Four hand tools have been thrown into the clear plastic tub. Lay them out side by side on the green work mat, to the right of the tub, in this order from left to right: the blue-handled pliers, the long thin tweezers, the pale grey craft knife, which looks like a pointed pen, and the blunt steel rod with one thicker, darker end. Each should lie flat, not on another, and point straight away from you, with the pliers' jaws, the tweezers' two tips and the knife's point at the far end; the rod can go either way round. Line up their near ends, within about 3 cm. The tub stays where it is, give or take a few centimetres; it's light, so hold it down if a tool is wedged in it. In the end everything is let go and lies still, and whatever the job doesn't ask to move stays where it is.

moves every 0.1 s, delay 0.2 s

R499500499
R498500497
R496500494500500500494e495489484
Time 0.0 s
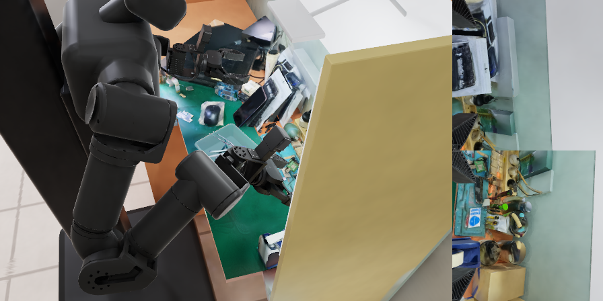C549 R548697393574560531538501407108e438678333 L520690504596523513512502401108e374669482

R495500491500500500494e493485480
R492502486499500500488
R491502485499500500490
R488501482499500501484
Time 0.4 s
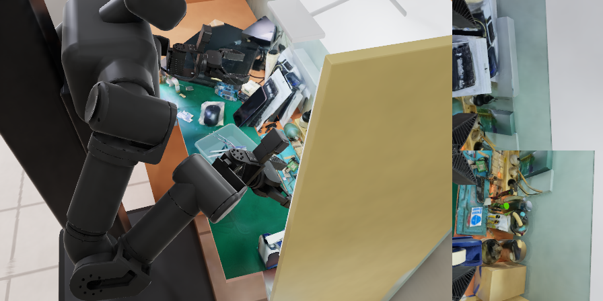C549 R546697390574560531538501407104e436674328 L520690504596523513512502401108e374669482

R487501479499500501488
R486501476499501500480e471466481
R484502474499501500485e469461481
R482504474499500501479
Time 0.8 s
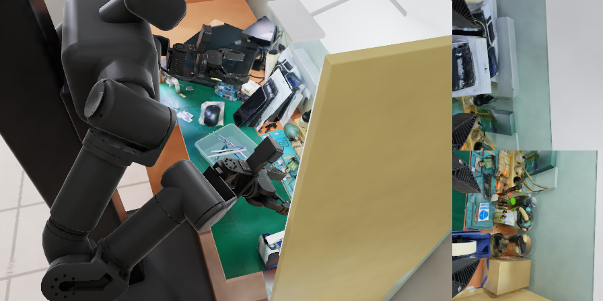C549 R542696383574560531538501407087e427666323 L520690504596523513512502401108e374669482

R482503473499500501485
R482502473499500501479
R482502473499501501485
R489502482499501501490e485473496
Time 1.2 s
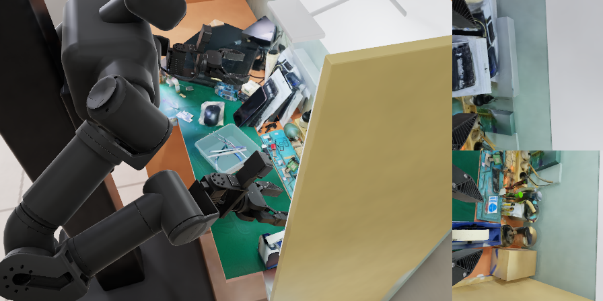C549 R537697374574559532538501408065e415652318 L520690504596523513512502401108e374669482

R490503485499501501487e489474495
R490502485499500500489
R491503485499500501492
R492503487500501501490
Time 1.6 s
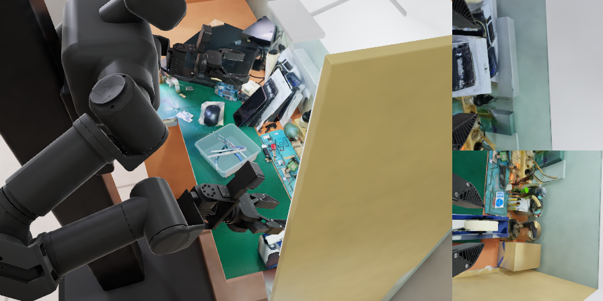C549 R532696367574560531538501408048e408642318 L520690504596523513512502401108e374669482

R494501489500501500492
R494502489500500501494e496480495
R496501492e501481491
R496502493499500500494
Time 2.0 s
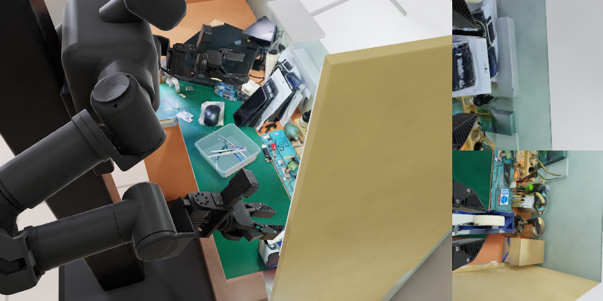C549 R530697363574560531538501407038e403636319 L520690504596523513512502401108e374669482

R496501494499500500495
R495502494
R497501495e501487496
R497501495e502486494
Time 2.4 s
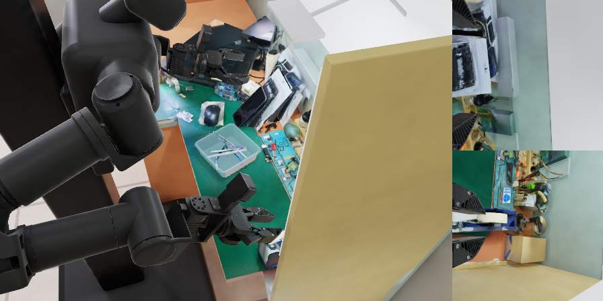C549 R528697361574560531538501408033e403631317 L520690504596523513512502401108e374669482

R496501496
R498501497
hold
hold
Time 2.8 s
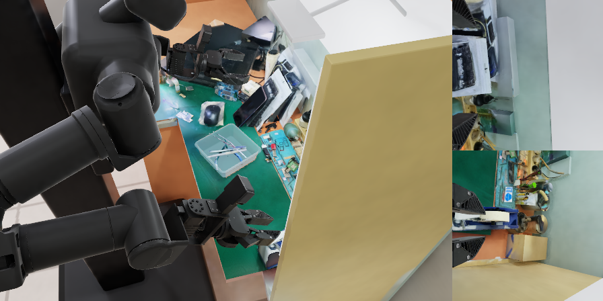C549 R527697359574560531538501408033e403627316 L520690504596523513512502401108e374669482

hold
L502500498e501501500
L506498493497501499500e505504501
L513496485493502497500e510509503
L520494477490503496500e516514505
L527492468488504496500e522518507
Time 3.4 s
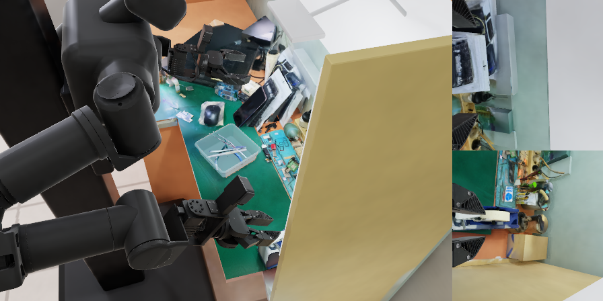C549 R527697359574560531538501408033e403627316 L522689502597523511512499401108e376671483

L531489458486506496500e529521509
L534486448484508496500e534522511
L534483438483511497500e539522513
L533480428484514498500e545521514
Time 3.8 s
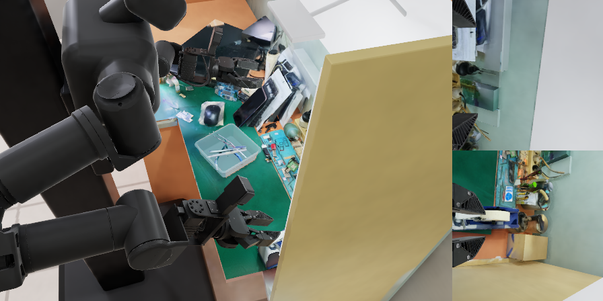C549 R527697359574560531538501408033e403627316 L533686488598518501505480402108e385677486

L528477419485517499500e549519515
L521477411487520500500e554516517
L512479406490522502500e557512518
L500483403494524504500e561507519
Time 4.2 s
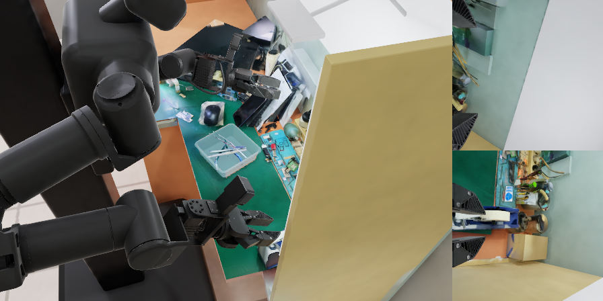C549 R527697359574560531538501408033e403627316 L545679458596514477485457411108e402685492

L488488404498526506500e562502520
L475497409502527507500e564496521
L465508419507527508500e563489522
L456522432512527509500e562483522
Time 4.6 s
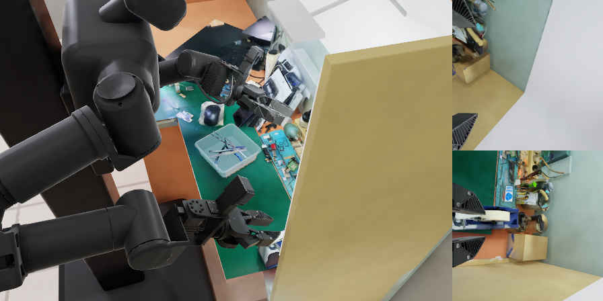C549 R527697359574560531538501408033e403627316 L543673420581519445461447425108e425687500

L451532449517526509500e560477522
L449542470521524509500e556472521
L451550490523521509500e551467521
L457555510526518508500e547463521
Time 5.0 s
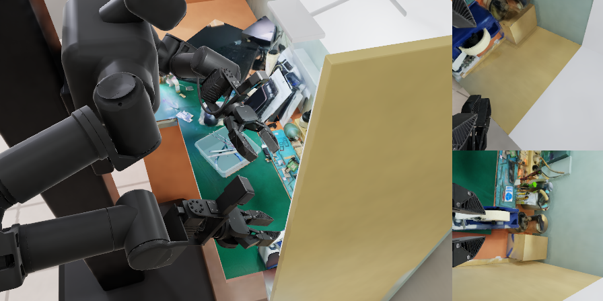C549 R527697359574560531538501408033e403627316 L524684394552541425442451434108e449680508

L462556529528516508500e543459519
L470552545529514508500e538457518
L479547558529511507500e532456517
L486539566528508506500e527456516
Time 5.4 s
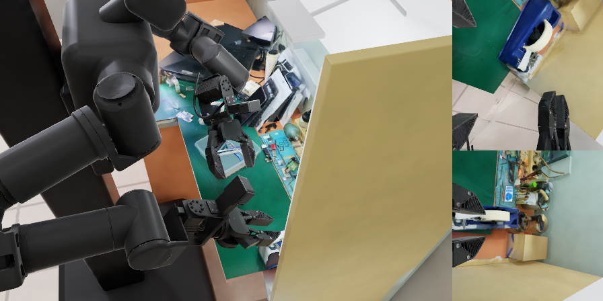C549 R527697359574560531538501408033e403627316 L505705399525572435432465435108e466665516

L491531571526505506500e521456515
L496523572524503505500e517458514
L499515571523502505500e513461512
L501508565520500505500e510465509
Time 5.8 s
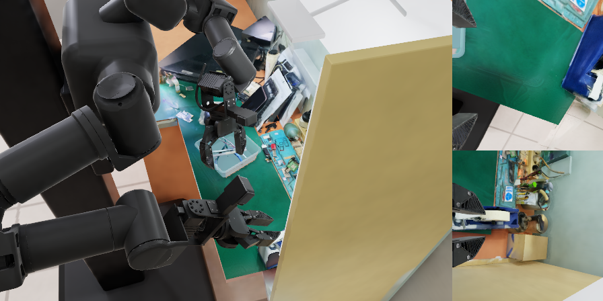C549 R527697359574560531538501408033e403627316 L498720424510593464428482433108e477649523

L503503558517499503500e507469508
L503499550515499503500e504474507
L502497539511499503500e503479504
L503498528508499501500e502484504
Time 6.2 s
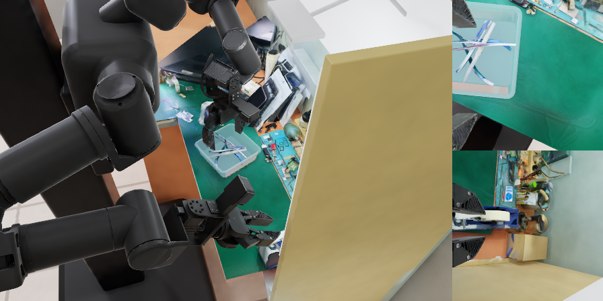C549 R527697359574560531538501408033e403627316 L497723449502599490429495430108e480636526

L501499517505499500500e500490503
L500499508e500496501
L500499502
hold
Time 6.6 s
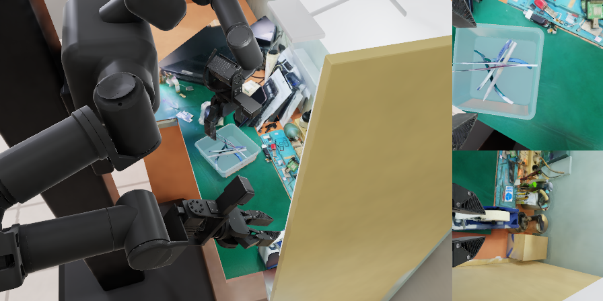C549 R527697359574560531538501408033e403627316 L497722459500600500429500429108e481630528

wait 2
L503504494500499501500e508493493
L513512482499497502500e524476476
L527518481500495500500e533460462
L532515494503496497500e526463466
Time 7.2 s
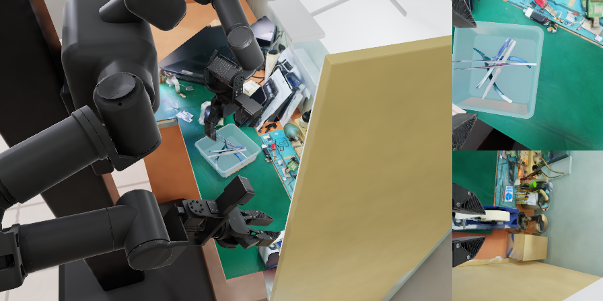C549 R527697359574560531538501408033e403627316 L497723456498600498431498428108e483628526

L520507505503499497500e511481483
L507502504
L501501501
hold
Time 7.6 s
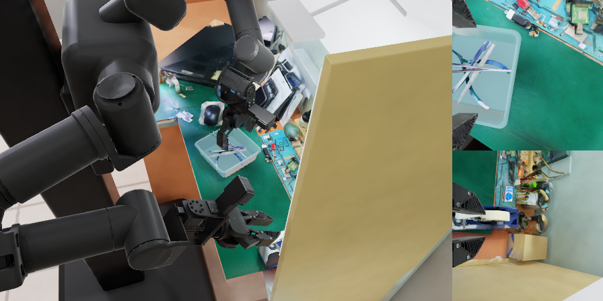C549 R527697359574560531538501408033e403627316 L506728453500600499434500425108e492617516

hold
L501502500501500500460
L501504500501500500460
L500505500500499500460
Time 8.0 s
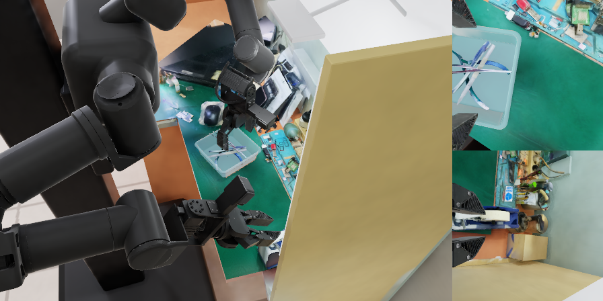C549 R527697359574560531538501408033e403627316 L506728453500600500434500425107e492617516

L499505500500499500460
L500505501500500501460
L500505501500500500460
L500505501500500500471
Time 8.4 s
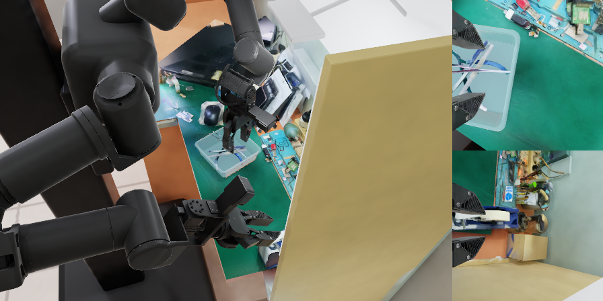C549 R527697359574560531538501408033e403627316 L506730453500600500434500425057e492618515

L499505500500500501485
L499507500500500501495
L499508500e499512501
L498507500e498512501
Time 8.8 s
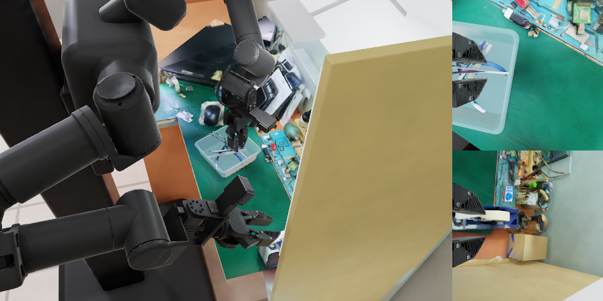C549 R527697359574560531538501408033e403627316 L506731453500600500434500425023e492619515

L499505499
L500503500500500500477
L501501500500500500477
L500500500500500500485
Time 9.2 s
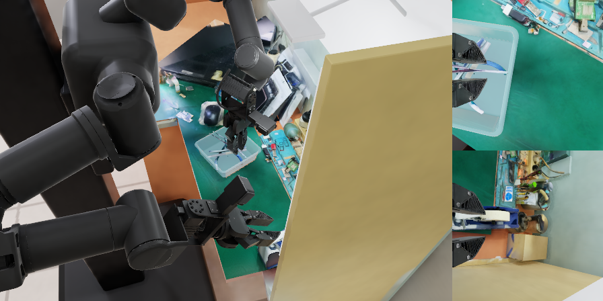C549 R527697359574560531538501408033e403627316 L506734453500600500434500425023e492622515

L500500500500500500494
L500500500500500500495
L500500500500500500495
L500497500
L500495500
L500487500
L500479500
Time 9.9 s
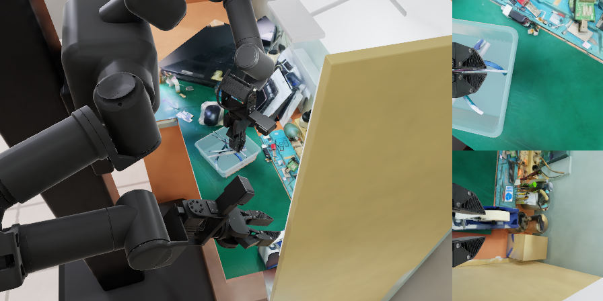C549 R527697359574560531538501408033e403627316 L506734453500600500434500425006e492622515

L501479500
L501483500
L501491500
L501496500
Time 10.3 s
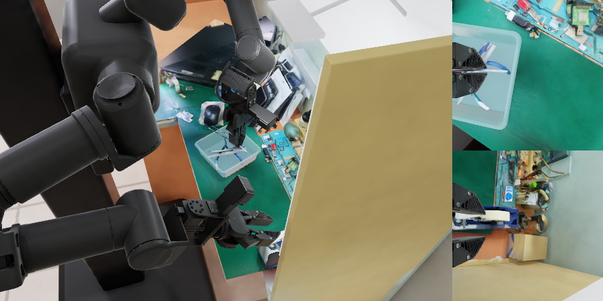C549 R527697359574560531538501408033e403627316 L506727453500600500434500425006e491618516

hold
hold
L499499500500519500494
L500499500500538500494
L502498498501548500494
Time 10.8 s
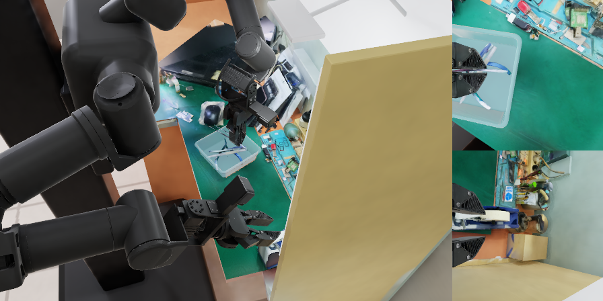C549 R527697359574560531538501408033e403627316 L506726453500600500430500429006e492617516

L501498498500552500494
L497498497500555500494
L496498499500560500495
L496498501501562500494e501453489
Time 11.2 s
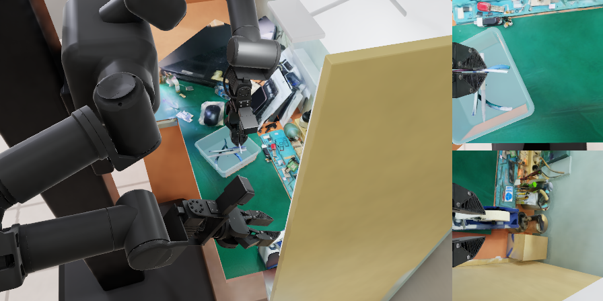C549 R527697359574560531538501408033e403627316 L507726453500600500403500476006e494616511

L493498507503562501494e499453488
L491499502504544501494e501472487
L493500495504524501494e504492487
L497501476500513500494
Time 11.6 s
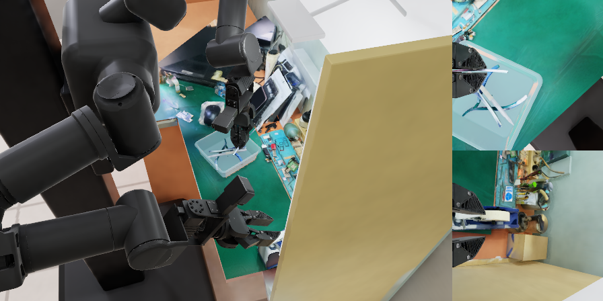C549 R527697359574560531538501408033e403627316 L508725450501600498414502550006e495603508

L500501465498512500494
L500501463498512500494
L501502464499512499495e508516482
L500503463499513499495e507521483
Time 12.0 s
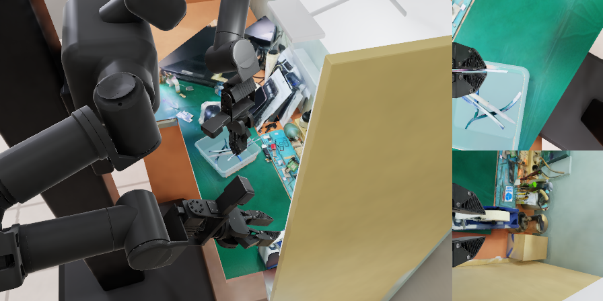C549 R527697359574560531538501408033e403627316 L506725443500600499426501567006e497601502

L498505462498511500495
L498509464498511500495
L500513465499512500494
L498514471499509500494e500546499
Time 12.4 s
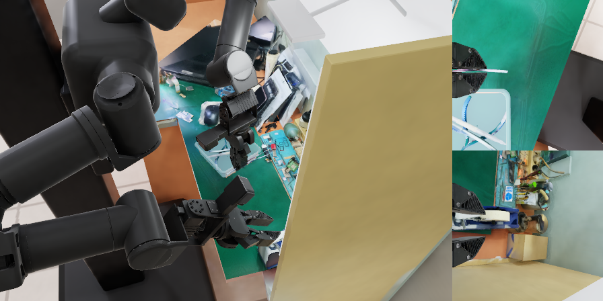C549 R527697359574560531538501408033e403627316 L507726427502600497440503580006e500609493

L496516470498508501494e497553500
L496518468498509501495
L496517472498508501494
L496516473499508501495e487551494
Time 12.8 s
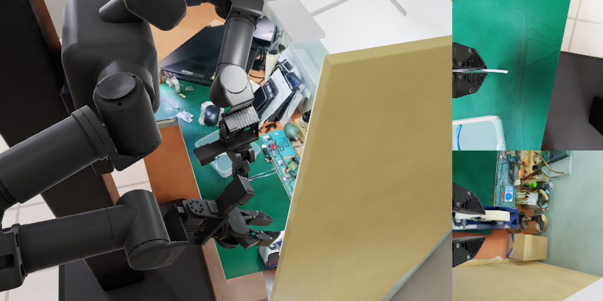C549 R527697359574560531538501408033e403627316 L508732415503600496454505588006e500626491

L498515475499507500494e483553494
L495515477498505501494
L496512484499504501495
L497511489
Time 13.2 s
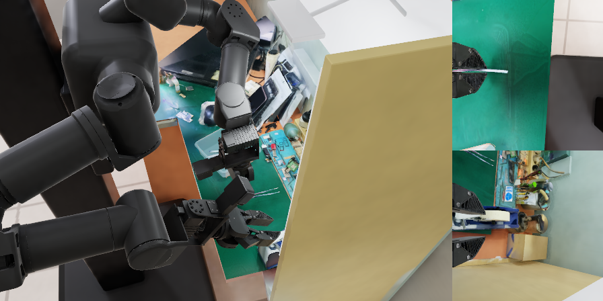C549 R527697359574560531538501408033e403627316 L508737405503600495464506593006e495644488

L497511491499501501495
L497510493499502501494
L499508495
L499507495
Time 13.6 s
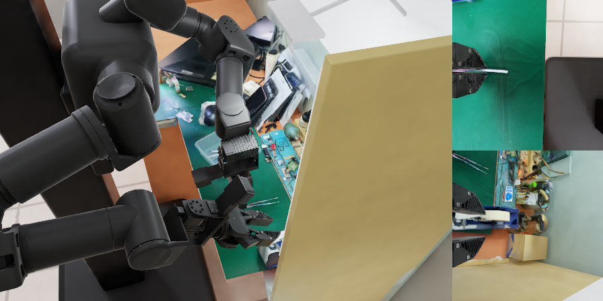C549 R527697359574560531538501408033e403627316 L508742401503600494468507594006e490655486

L498505496
L497506498
L499507499
L500507499e493510498
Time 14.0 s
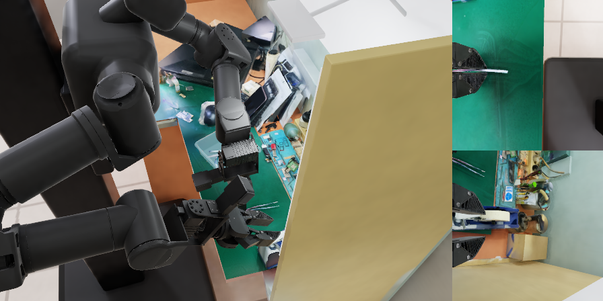C549 R527697359574560531538501408033e403627316 L508744400502600494468507595006e487659485

L499504499500501500514
L499501500500501501509
L500500501500500500507
hold
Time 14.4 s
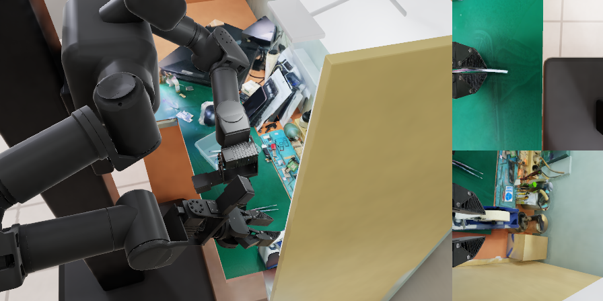C549 R527697359574560531538501408033e403627316 L508746399502600493469507595010e486662485

hold
hold
hold
hold
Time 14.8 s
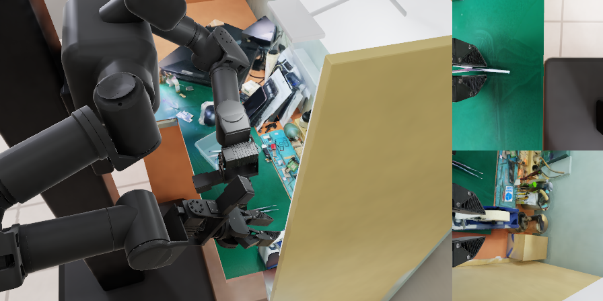C549 R527697359574560531538501408033e403627316 L508746399502600493469507595014e486662485

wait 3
L500495500
L499489501
L500477506501500500508
L500468511502500501508
L499471520503500501529
L498477527505501501526
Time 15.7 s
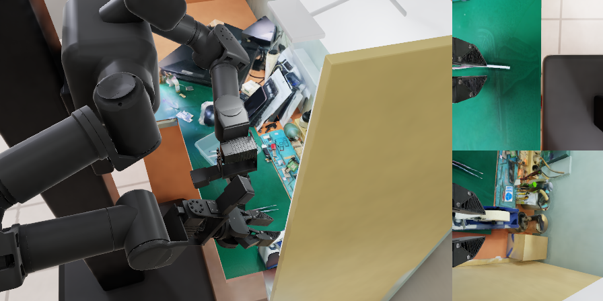C549 R527697359574560531538501408033e403627316 L506740401501600495469505595017e486660487

L497483527505501501519
L498486527505501500524
L496490532506500501519
L495491534507500502514e507480519
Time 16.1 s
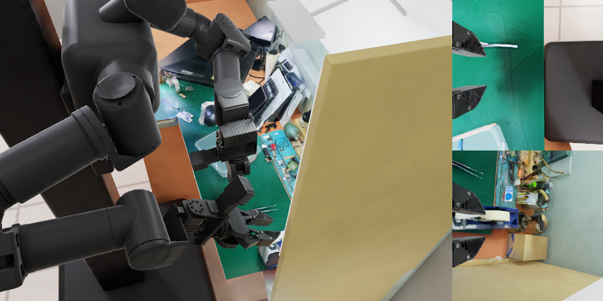C549 R527697359574560531538501408033e403627316 L505732412499600502471498596045e488656494

L495494535507501502508e508476518
L498496537507501500500
L496498537507501501500
L494499536507501502500e504479516
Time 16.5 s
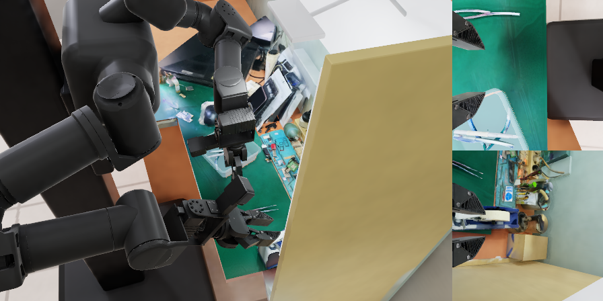C549 R527697359574560531538501408033e403627316 L502729426497599512472488595062e489650501

L494499536507501502500e506475514
L497498537508501501500
L498499522505500501500
L498500518504500501500
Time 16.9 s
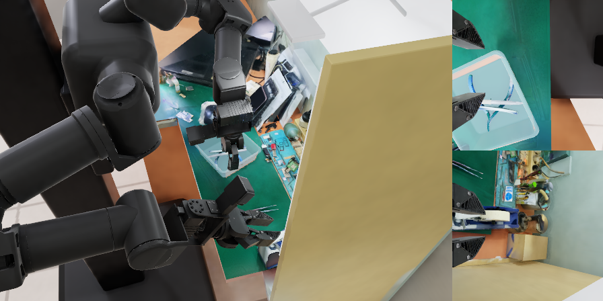C549 R527697359574560531538501408033e403627316 L499729440494597522473478594064e490643508

L497500520504501501500e504482505
L497499521504501501500e506478505
L500498518504501500500
L499499513
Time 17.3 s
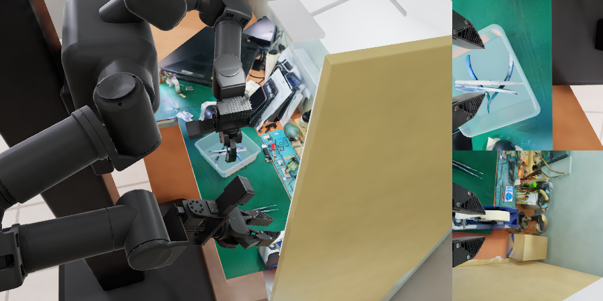C549 R527697359574560531538501408033e403627316 L497729448492596527474471592064e490639511

L499500510502500501500
L499499509e504488499
L500499508502500500500e505486499
L501499508
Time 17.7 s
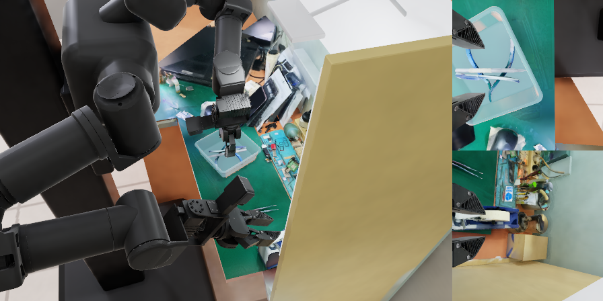C549 R527697359574560531538501408033e403627316 L496729453491595530475468592064e490635513

L499500507502500500500
L500500507
L501499504
L501499502e503493498
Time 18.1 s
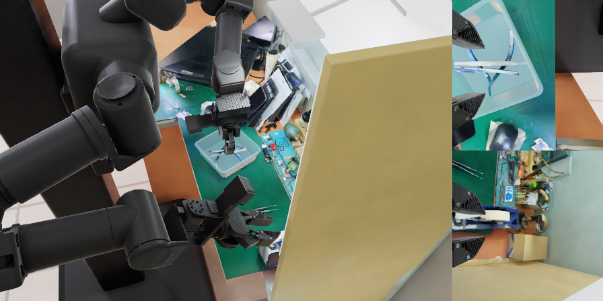C549 R527697359574560531538501408033e403627316 L496729456491594533475466591064e491632513

Le503493497
hold
hold
hold
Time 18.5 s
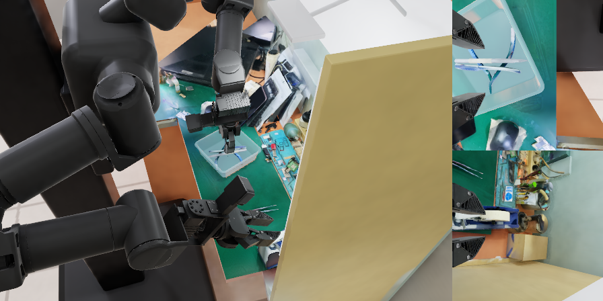C549 R527697359574560531538501408033e403627316 L496729457491594533475466591064e492630513

hold
L500503499501500501460
L500506499501501501460
L500507500501501500461
L500507501501500500479
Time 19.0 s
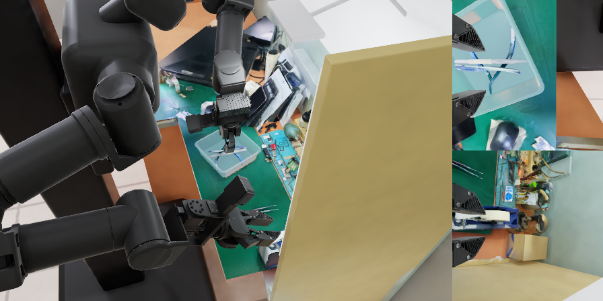C549 R527697359574560531538501408033e403627316 L496729457491594533475465590057e492630512

L500508500501500501491
L500507500
L500507500
L500508500501500500500
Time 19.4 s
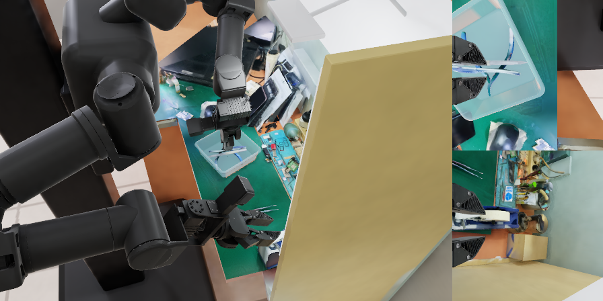C549 R527697359574560531538501408033e403627316 L496732457491593535476464590018e492632511

L500507500
L500507500
L500508501
L500507501
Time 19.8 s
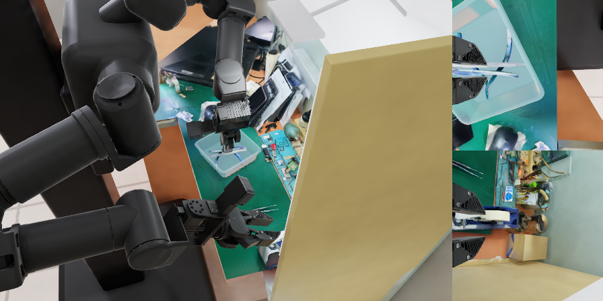C549 R527697359574560531538501408033e403627316 L496734457490593536476463590018e493633509

L500507501
L501508500
L500507501
L500507501
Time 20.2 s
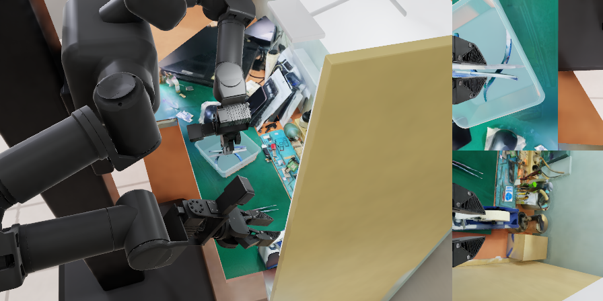C549 R527697359574560531538501408033e403627316 L496737457490593536476463590018e493634509

L500508500
L499507500
L499507501
L500508501
